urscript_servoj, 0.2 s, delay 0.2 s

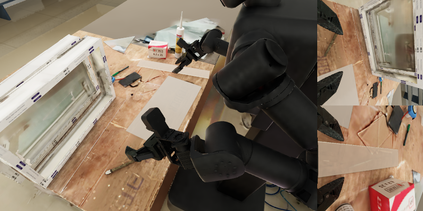R joints 17 -17 -13 -117 -3 56 23, 402 -356 -9, 63 10 -77, 16 -99 0, 95. L joints 56 7 49 -160 28 48 -32, 273 335 208, 79 -21 -57, -25 -97 1, 95. Camera 43 618 781, 29 -60 -75, -90 -43 0
servoj([0.2886, -0.2911, -0.2326, -2.0427, -0.0582, 0.9809, 0.4098]) # right
rq_move(0) # right
servoj([0.9719, 0.1236, 0.8497, -2.7962, 0.4835, 0.8378, -0.5667]) # left
rq_move(0) # left

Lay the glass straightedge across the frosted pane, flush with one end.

servoj([0.2953, -0.3141, -0.2304, -2.0605, -0.0929, 0.9921, 0.3965]) # right
rq_move(24) # right
